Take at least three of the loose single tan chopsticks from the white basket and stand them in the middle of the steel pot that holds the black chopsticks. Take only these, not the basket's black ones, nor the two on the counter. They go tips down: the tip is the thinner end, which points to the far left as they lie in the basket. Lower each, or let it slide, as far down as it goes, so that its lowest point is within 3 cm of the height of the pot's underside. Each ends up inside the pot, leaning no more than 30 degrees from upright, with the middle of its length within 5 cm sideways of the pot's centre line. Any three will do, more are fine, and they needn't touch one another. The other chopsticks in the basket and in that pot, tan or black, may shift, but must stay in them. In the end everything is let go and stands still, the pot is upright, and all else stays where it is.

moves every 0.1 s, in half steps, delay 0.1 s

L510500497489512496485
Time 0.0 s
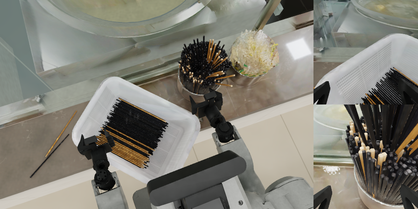C574 R547784346466536587593499536089e600772196 L436782303470537588594499533086e494772155

L519502494479522492485
L526496495476526495478
L525492496477526498486
L532494499478530500479
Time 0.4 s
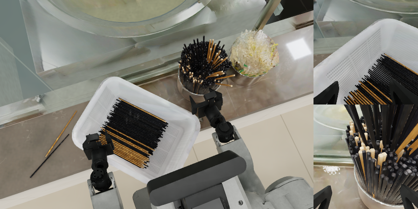C574 R547784346466536587593499536089e600772196 L442783301487553584599499516055e482772154

L533496502479530505486
L535498503479532509481
L533496502481532510488
L529496502482532513495
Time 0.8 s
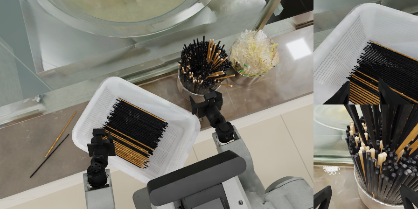C574 R547784346466536587593499536089e600772196 L450783302503565576600503493031e463771156

L529496502484532515500
L529496502487532518500
L527496502487532518500e244398539
L530498500483534522500e225374561
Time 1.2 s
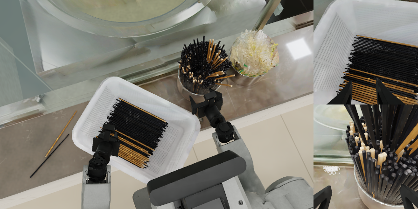C574 R547784346466536587593499536089e600772196 L456782303511570571597509476031e445767159

L533500497479542526500e212350590
L535506492477550532500e213332615
L533512487473556537500e218316636
L527522480471560543500e235306648
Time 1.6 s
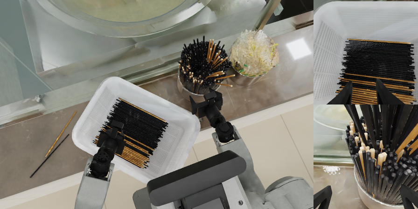C574 R547784346466536587593499536089e600772196 L465781305519572566591513460031e423758167

L520532475470562546500e253298662
L511544470468566550500e272296669
L507556464467570554500e288292679
L503570458466574558500e305294683
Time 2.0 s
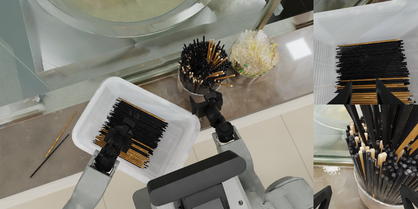C574 R547784346466536587593499536089e600772196 L472781306523575562583517448031e410752177

L499580452463578563500e322294690
L494592447464584568500e338300693
L490604441463590571500e352306694
L486616435462596573500e367312696
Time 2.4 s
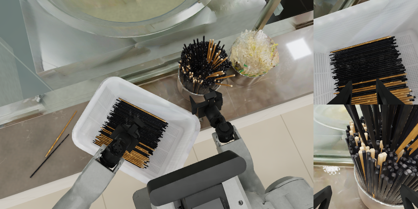C574 R547784346466536587593499536089e600772196 L478783306527579556574520436031e402746187

L479628430462600578500e381320699
L475638424462604580500e396330698
L465630427463594576500e406342676
L453620431467584571500e416354654
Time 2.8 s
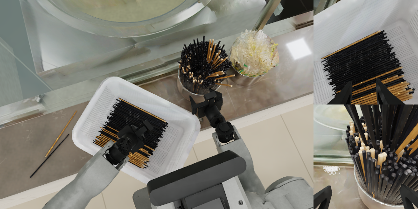C574 R547784346466536587593499536089e600772196 L484787304528583547560523423031e396740197

L452626429467588571500e429366655
L451634426466594573500e442380649
L446620433471582566500e452398627
L449624430471586566500e465416621
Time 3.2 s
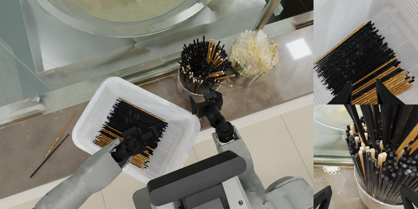C574 R547784346466536587593499536089e600772196 L486795300526589537541525412031e393735206

L454626429472586562500e478434616
L462626430471588560500e492452608
L470620433473584554500e504472598
L476604444477576545500e513490580
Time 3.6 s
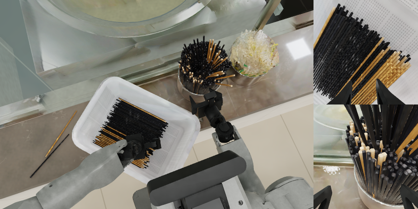C574 R547784346466536587593499536089e600772196 L484810290516597519504519402031e391730216

L485568467484552530500e516506549
L503532493495530513500
L517518496497520503500
L512522485492518504500
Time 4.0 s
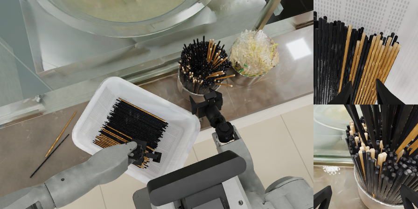C574 R547784346466536587593499536089e600772196 L482820285505600508474509404031e393731224

L511520489494514504500e518534485
L510508497499510502500e519540473
L512514490497510501500e519540473
L513524471489514502500
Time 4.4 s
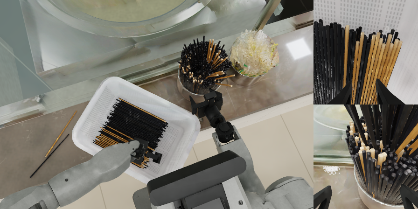C574 R547784346466536587593499536089e600772196 L482821287502600508466508406031e396734224

L515524471488516504500
L516514491494518504500e520528499
L512506502497512501500e519530488
L510506502
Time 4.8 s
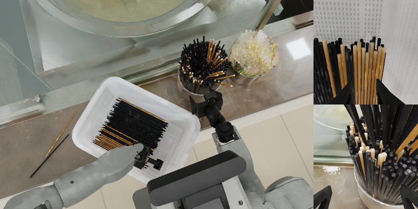C574 R547784346466536587593499536089e600772196 L483823285499600503457502410031e398738223

L509512482
L508508484
L504502495
L504500500
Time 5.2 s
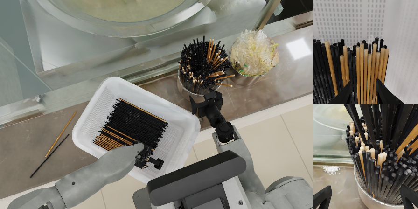C574 R547784346466536587593499536089e600772196 L484826281499600500456500410031e399739222

hold
hold
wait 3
L520518486498502495500
L541536475495502490500
